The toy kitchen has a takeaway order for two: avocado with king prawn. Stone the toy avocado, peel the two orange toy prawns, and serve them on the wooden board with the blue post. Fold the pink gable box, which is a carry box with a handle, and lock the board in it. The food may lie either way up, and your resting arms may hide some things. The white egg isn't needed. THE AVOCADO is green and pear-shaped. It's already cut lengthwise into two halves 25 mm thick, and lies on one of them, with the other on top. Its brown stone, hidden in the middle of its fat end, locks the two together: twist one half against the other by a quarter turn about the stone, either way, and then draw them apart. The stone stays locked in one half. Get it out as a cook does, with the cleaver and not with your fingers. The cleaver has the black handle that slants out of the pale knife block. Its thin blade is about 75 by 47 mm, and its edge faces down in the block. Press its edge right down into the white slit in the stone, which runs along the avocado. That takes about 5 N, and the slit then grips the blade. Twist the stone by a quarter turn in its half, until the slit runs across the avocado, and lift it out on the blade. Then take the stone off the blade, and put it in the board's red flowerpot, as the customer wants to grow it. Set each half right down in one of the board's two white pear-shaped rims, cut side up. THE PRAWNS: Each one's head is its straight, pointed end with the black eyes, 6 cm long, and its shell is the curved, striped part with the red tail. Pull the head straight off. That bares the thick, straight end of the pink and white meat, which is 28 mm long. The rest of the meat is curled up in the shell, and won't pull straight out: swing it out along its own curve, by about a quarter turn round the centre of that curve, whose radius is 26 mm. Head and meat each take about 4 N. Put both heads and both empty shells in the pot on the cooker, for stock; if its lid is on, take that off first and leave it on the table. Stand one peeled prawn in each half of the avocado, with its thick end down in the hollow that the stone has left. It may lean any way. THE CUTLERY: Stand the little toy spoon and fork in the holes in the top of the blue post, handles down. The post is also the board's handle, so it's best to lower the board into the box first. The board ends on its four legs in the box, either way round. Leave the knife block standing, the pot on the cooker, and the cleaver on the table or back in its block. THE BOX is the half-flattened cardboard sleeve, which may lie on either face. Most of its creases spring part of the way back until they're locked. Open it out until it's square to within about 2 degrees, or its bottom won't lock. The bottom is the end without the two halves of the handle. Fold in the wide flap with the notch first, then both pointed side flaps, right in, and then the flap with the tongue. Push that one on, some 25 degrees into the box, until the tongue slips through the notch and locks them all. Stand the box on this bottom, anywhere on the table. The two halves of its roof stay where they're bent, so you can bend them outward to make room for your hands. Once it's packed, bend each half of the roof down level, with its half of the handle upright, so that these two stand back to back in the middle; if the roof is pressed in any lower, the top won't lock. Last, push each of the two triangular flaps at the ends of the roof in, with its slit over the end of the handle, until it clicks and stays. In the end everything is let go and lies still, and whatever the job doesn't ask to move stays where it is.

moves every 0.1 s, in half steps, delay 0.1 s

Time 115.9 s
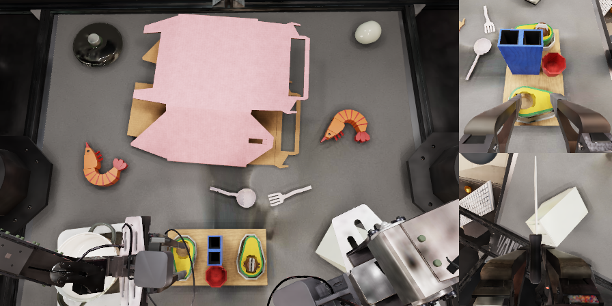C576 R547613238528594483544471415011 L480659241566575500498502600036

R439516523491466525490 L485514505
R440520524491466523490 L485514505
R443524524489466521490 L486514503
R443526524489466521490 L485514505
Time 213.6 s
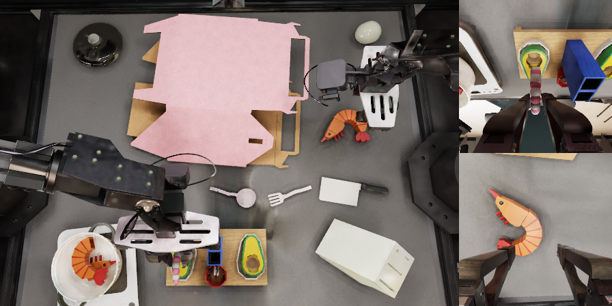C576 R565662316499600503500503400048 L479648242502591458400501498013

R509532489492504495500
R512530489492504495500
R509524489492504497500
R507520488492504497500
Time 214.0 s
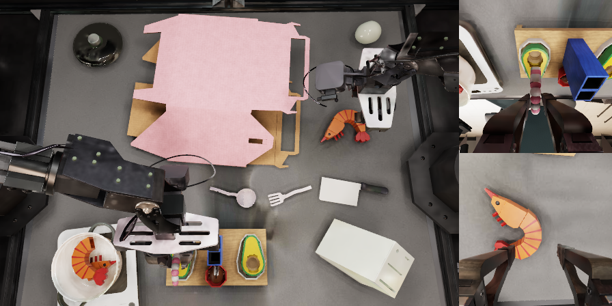C576 R565664316500600502500502400048 L479648241501591458400501498013

R507516488493502496500
R508516486493502496500
R507516488493502496500
R507516485493502496500
R506514487493502496500
R506514487493502496500
R507514488493502496500
R507514485493502496500
R508516486492502495500
R507514485493502496500
R508514486493502496500
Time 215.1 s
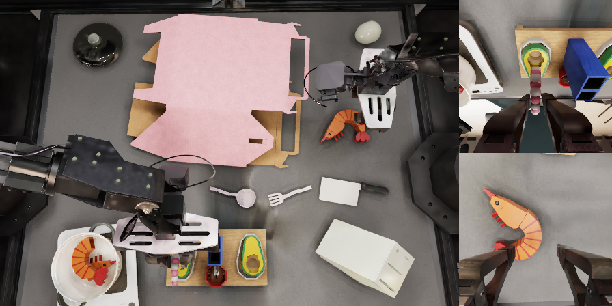C576 R565665316499600502500502400048 L479648241501591458400500498013

R506514487493502496500
R507514488493504496500
R507514488493504496500
R506514487493502496500
R506514487493502496500
R507516485493502496500
R506514487493502496500
R507514488493504496500
R504526486493504496500 L502508504508502503490
R502538482492504495500 L506516506517504503490
R503546483492504495500 L501522503512504503490
R506548483492504495500 L496524500506504501490
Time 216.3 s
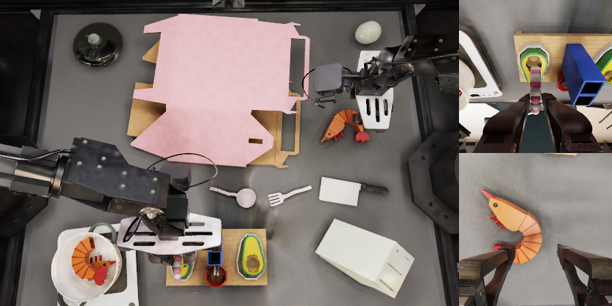C576 R565668316500600502500502400048 L479651242499593464400499499013

R505536484493504496500 L494518501
R508532484493504496500 L492518502
R509532485493504496500 L490518501
R509532485493504496500 L491518499
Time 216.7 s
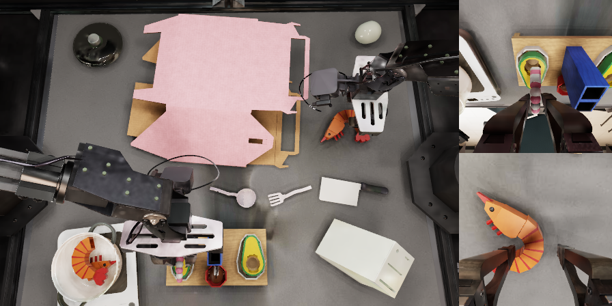C576 R565672316500600501499501400048 L480652242500593464400499499013

R508528486493504496500 L490520501
R509524485493504496500 L490520501
R508518486493504496500 L490522501
R509516485493504496500 L490520501
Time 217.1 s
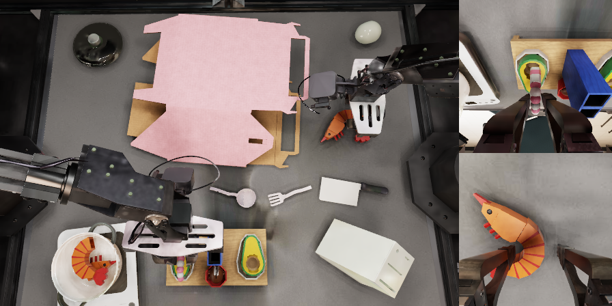C576 R564673316499600501500501400048 L480655242500594465400499499013

R508516486493504496500 L488516500
R508516486493504496500 L490510501
R508514486493504496500 L491508499
R510514487493504496500 L491506499
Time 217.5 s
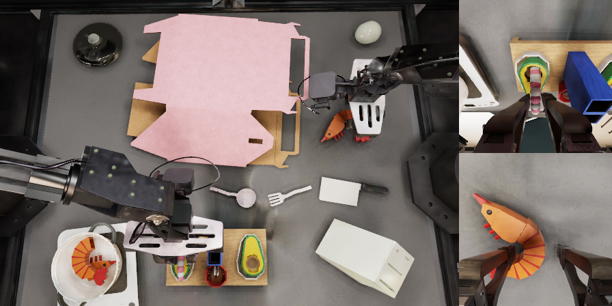C576 R564674315499600501499501400048 L480656242500594465400499499013

R508514486493504496500 L491506499
R508514486493504496500 L490508501
R511514486493504496500 L491506499
R511514486494504494500 L490506501
R508514486493504496500 L490508501
R509514485493504496500 L490506501
R509514485493504496500 L492506502
R509514485493504496500 L493506500
R508514486493504496500 L491506499
R508514486493504496500 L492506502
R510512487493502496460 L490506501501502503518
R511514486494502494460 L491506499499502502518
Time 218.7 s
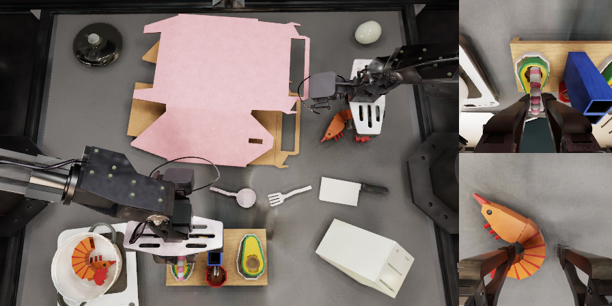C576 R564674315500600501499501400030 L480656242500594465400499499021

R510514487493504496466 L491506499501502503514
R508514486493504496476 L491506499
R510514487493504496476 L490506501
R510514487493504496476 L492506502
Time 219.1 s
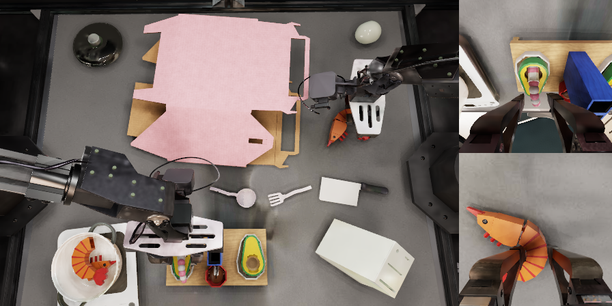C576 R564674315499600501499501400024 L480656242500594465400499499029

R510514487493504496490 L493506500
R508514486493504496490 L492506502
R508514486493504496490 L491506499
R510514487493504496490 L493504500
R508514486493502496490 L493506500
R504480486495502497490 L496474507501502498500
R495444490497504501490 L499442513500502496500
R480426471494514510490 L494416517500500486500
R468424449489524517490 L487408520499498478500
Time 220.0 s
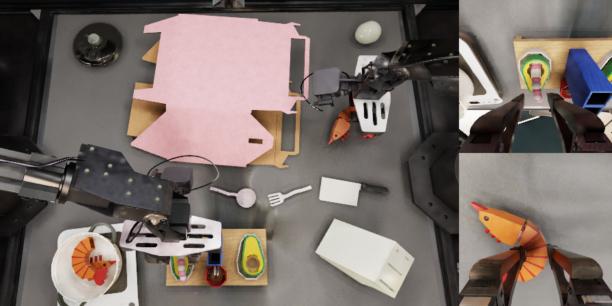C576 R564664313497600500494500400024 L479647243503593465400503501029

R458440434486530519490 L480420518502498471500
R452452430486530519490 L474436512502500466500
R459470444488522516490 L479454508502500471500
R454474445486520515490 L480462509501500472500
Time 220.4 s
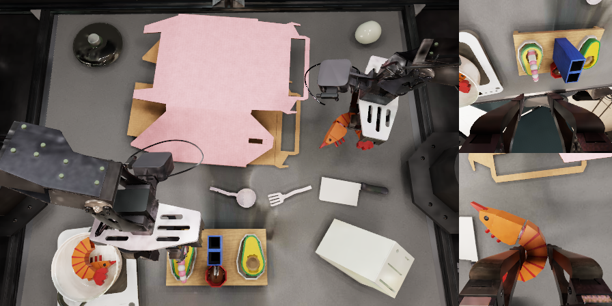C576 R557656304485599497479494402024 L476635245521591465402521499029

R444472446486524515490 L481468512502502473500
R439470446488524516490 L483468516502502471500
R435472446488522516490 L487472520502502471500
R429474447488522516490 L489474529502500471500
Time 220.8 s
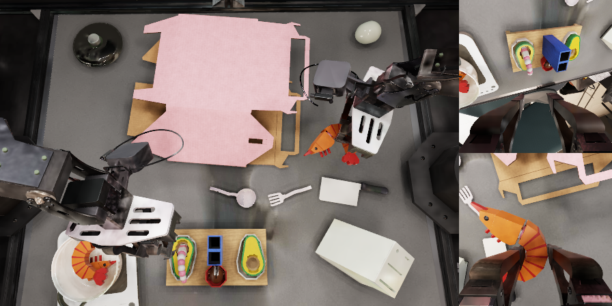C576 R549651297476597495468487406024 L474629247534587465407536499029

R428474446489522514490 L492474535502500471500
R447484460492514509490 L497486528503498480500
R449488464491512506490 L498490534502498482500
R439484462491516511490 L497488538502500478500
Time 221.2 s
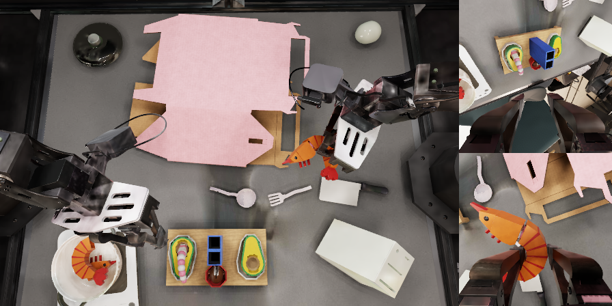C576 R539646291468595495459481411024 L473625251547581465413550499029

R426480452490520513490 L498484548502498473500
R444486461492512509490 L500490538503498480500
R445488464493510507490 L500494542502498482500
R435486464492514509490 L502494550502500478500
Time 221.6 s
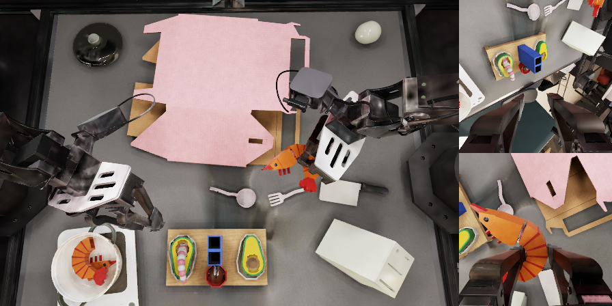C576 R528642285460592495451474417024 L473620258560573466423563500029

R423482457491516511490 L505492564501498472500
R443490467493510507490 L504496550500496481500
R443492467494510506490 L506500551499496483500
R433490468493514507490 L508500555499500478500
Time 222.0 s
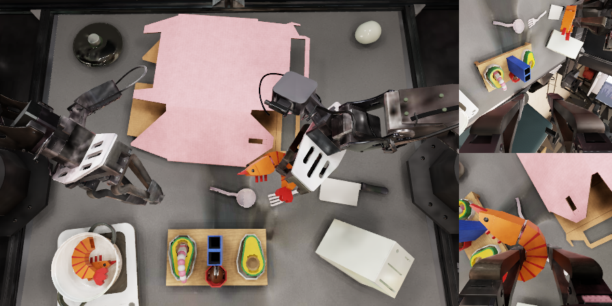C576 R518638281454589496446469422024 L475618267569564466433574501029

R425486461492514509490 L510496567499496476500
R443490467494508506490 L507500554499494483500
R451494472495506504490 L517510529497496489500
R454494476495508504490 L526518511500500493500
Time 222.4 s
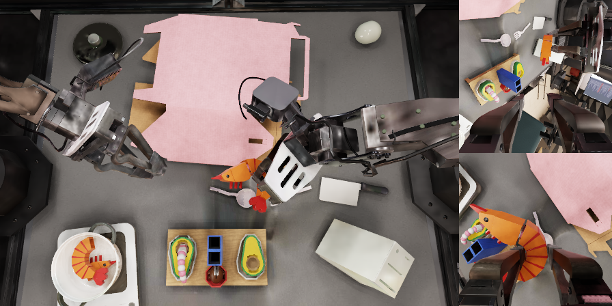C576 R509635277450587497443465426024 L477616275577555468442581500029

R456496475495506504490 L527524510500500496500
R463498477497504505490 L524522508499500497500
R468498480495504504490 L519520507
R472500480496504502490 L517516506501498498500
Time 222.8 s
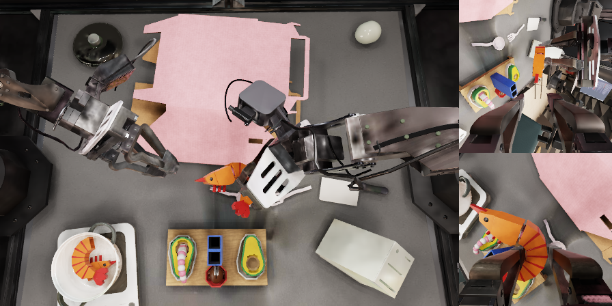C576 R504633275447585498441462428024 L481618276578553467444583499029

R476500482 L516512508
R478500482496502502490 L515514507502500497500
R479502480 L515510502
R478502482496504502490 L514512504
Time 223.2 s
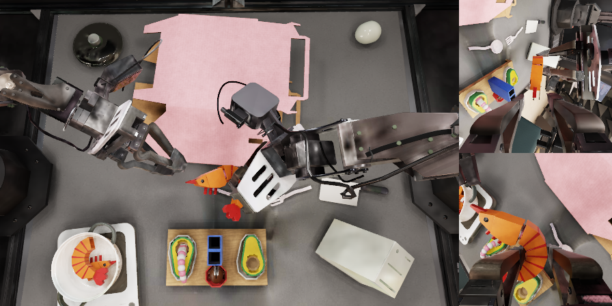C576 R501633274446584499441461429024 L483619276579552467445584499029

R483502485 L511508505
R489504488 L508504503
R492506490 L505504503
R493506489 L503502502
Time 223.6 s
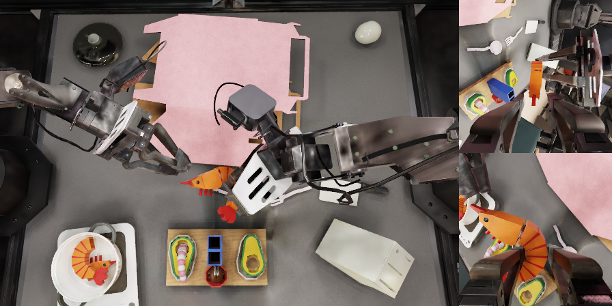C576 R500632273446584500440461430024 L484620277579552467445583498029

R493506489 L503502502
R493506489 L502504501
R493506489 L503502502
R493506489 L502504504
R496504491 L502504501
R497500493 L502504501
L502504501
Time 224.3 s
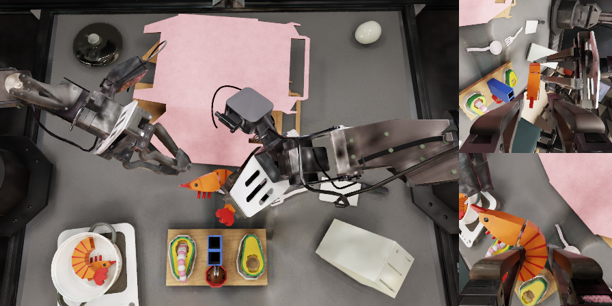C576 R499633272446584499440460431024 L484620277579552467445584499029

L503504502
L503504502
L503502502
L503504502502502497516
L503502502502502497516
L502506501503500499509
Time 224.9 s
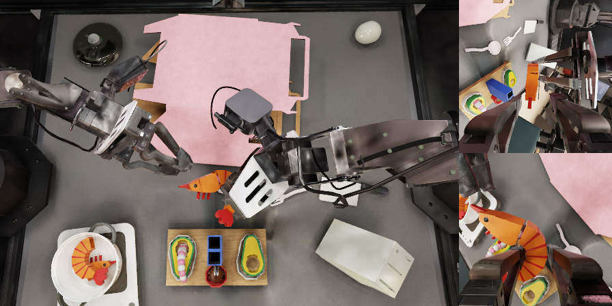C576 R499633272446584498440460431024 L485619277580550467447585499044

L501508503
L499508502
L499508502
L499516490504494498500
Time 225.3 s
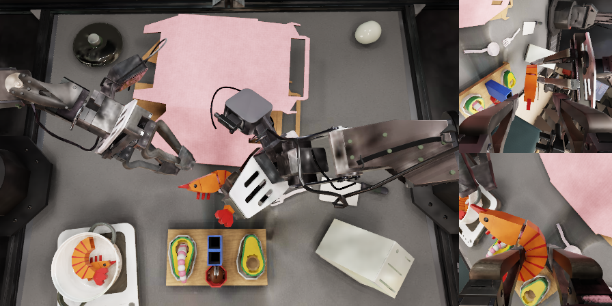C576 R499633272446584498440460431024 L485620277581550469447585499044

L502526482509486494500
L504530474511484493500
L509532477510486495500
L506526487506490499500
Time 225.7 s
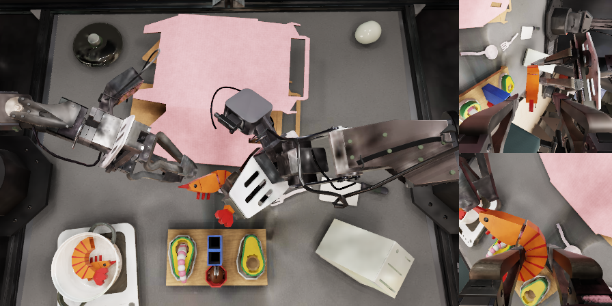C576 R499633272446584498440460431024 L486622274585547477451587499044

L510524495503494502500
L512522496
L514520497503500502500
L512512496
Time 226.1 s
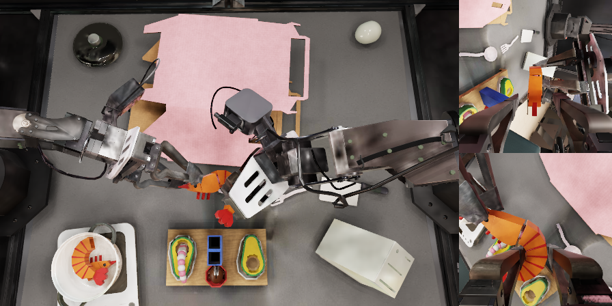C576 R499633272446584498440460431024 L488625273586548480451587497044

L514510497
L515510498
L517512496
L513512494
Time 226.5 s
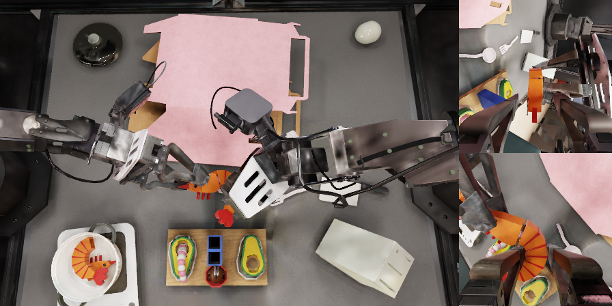C576 R499633272446584498440460431024 L491626272586548481451587497044

L509510496
L507504497
L503504499
L503504499
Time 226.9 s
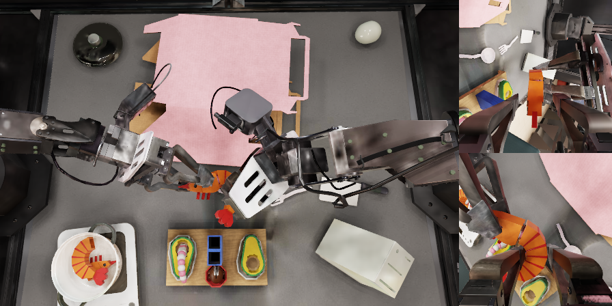C576 R499633272446584498440460431024 L491626272586548481451587497044

L502504497
L501504498
L502504497
L501506498
L501504498
L501504498
L501504498
L501506498
L501504498
L501506498
hold
L501504498503502499460
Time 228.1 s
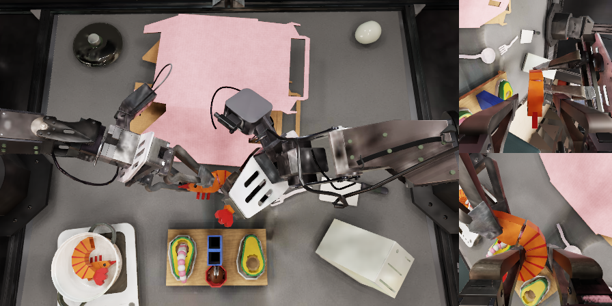C576 R499633272446584498440460431024 L491626272586548481451587498038

L501502498503502499460
L501504498503502499469
L499506497502502501481
L498504499500502500481
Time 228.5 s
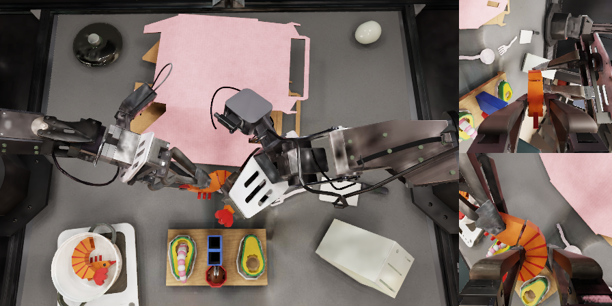C576 R499633272446584498440460431024 L492626272586547481451587498019

L499504497500502500481
L500506500
L499506502
L499506502
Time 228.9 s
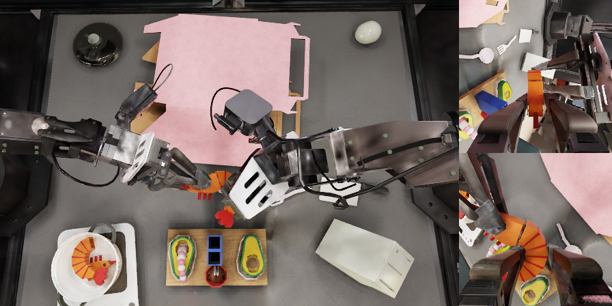C576 R499633272446584498440460431024 L492626272586547480452587498019

L499506502
L499504502
L499506502
L486500496
L475494491
L468492487
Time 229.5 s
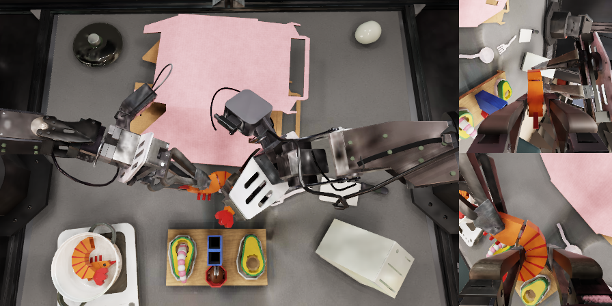C576 R499633272446584498440460431024 L490624271586547480452588497019

L465492485
L466494486
L466498486
L466496486
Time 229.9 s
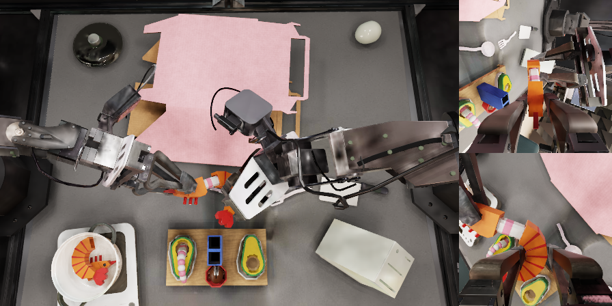C576 R499633272446584498440460431024 L486622269586546480452588497019

L463498487504502505490
L448492477506508506490
L435488472510514506490
L440494472517526506490
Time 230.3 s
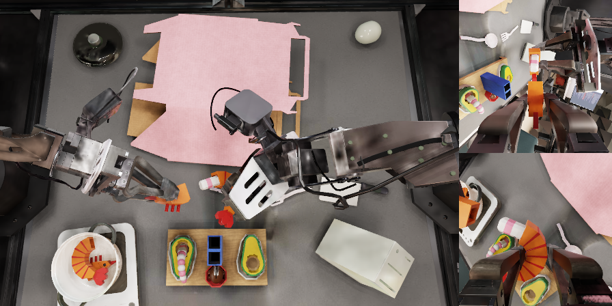C576 R499633272446584498440460431024 L477617264584548476451587499019

L452504475525536506490
L462514479523540509490
L468516480520540510490
L469514481517538511490
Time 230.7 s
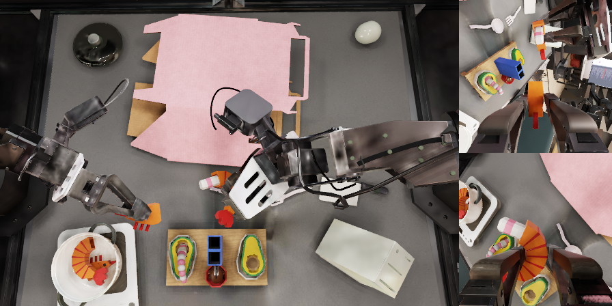C576 R499633272446584498440460431024 L470619259574556462449583523019

L470514479517538511490
L470514479517540511490
L469514481518540509490
L470512479518540509490
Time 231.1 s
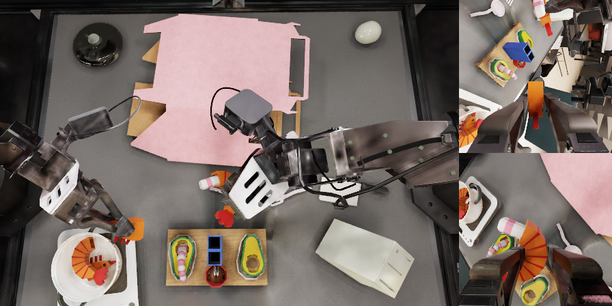C576 R499633272446584498440460431024 L464621254560564452453577544019

L470512477517540511490
L470512477517540511490
L469512474517542511490
L467512473518542509490
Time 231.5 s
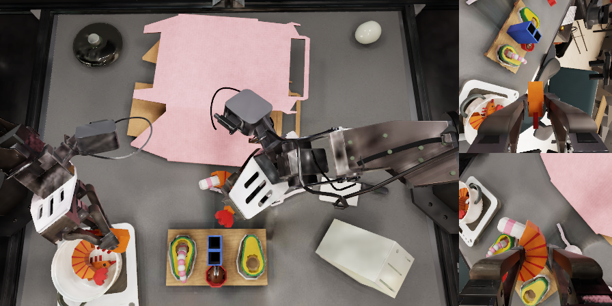C576 R499633272446584498440460431024 L458622249543573447462568562019

L466510472518542509490
L466510474518542509490
L466510474518542509490
L468512476515542509490
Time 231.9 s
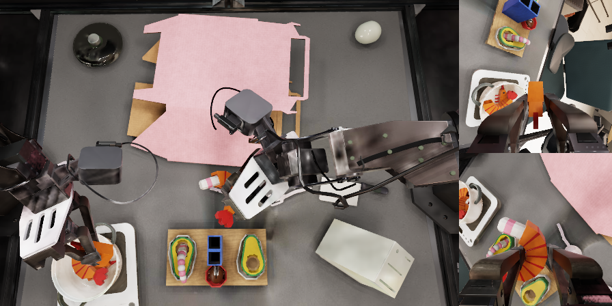C576 R499633272446584498440460431024 L453624245528580446474560575019

L469510474515542509490
L469510474515542509490
L467510473516542508490
L466510474518542509490
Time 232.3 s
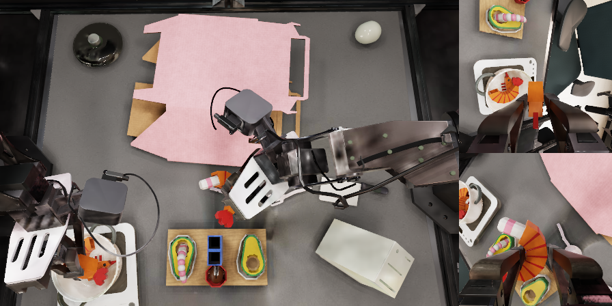C576 R499633272446584498440460431024 L446626239508587451493550586019

L466510474517542511490
L468510476515542509490
L468508476515542509490
L468514476515542509490
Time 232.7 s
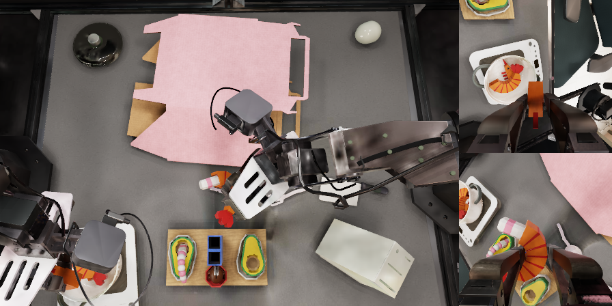C576 R499633272446584498440460431024 L440627235491591460513541590019

L466518474517542511490
L474542481514534508490
L478564486510524506490
L484566492507516504490
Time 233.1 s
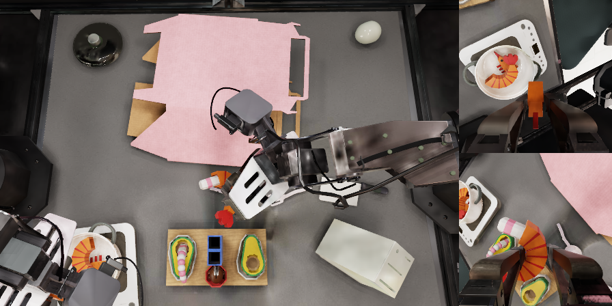C576 R499633272446584498440460431024 L436634231481593470528535589019

L487564499504508505490
L490558501
L492552502
L493544503
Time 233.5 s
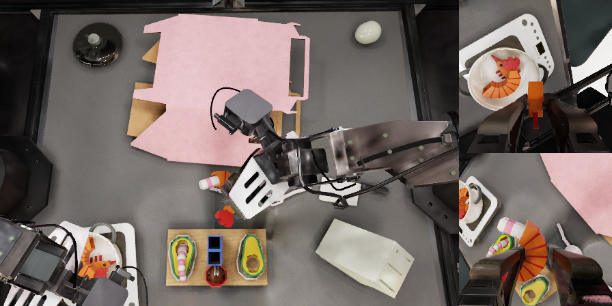C576 R499633272446584498440460431024 L435643231479594472530534589019

L493528503
L493526503
L494524501
L493526503
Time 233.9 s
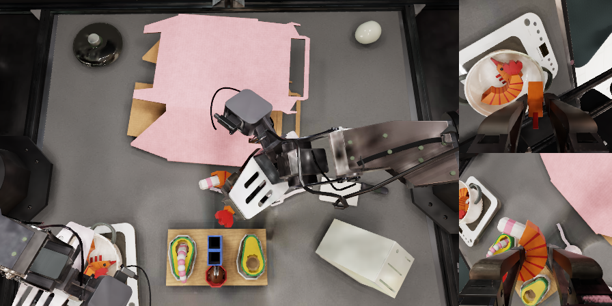C576 R499633272446584498440460431024 L435646231479594472530534589019

L493524503
L493524503
L493524503
L493520503
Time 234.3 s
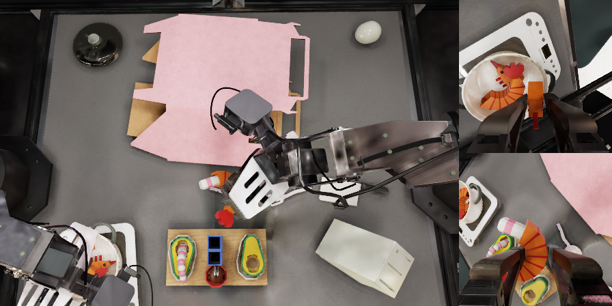C576 R499633272446584498440460431024 L435649231479594472531534589019

L493514503
L493510503
L492510505
L492510505
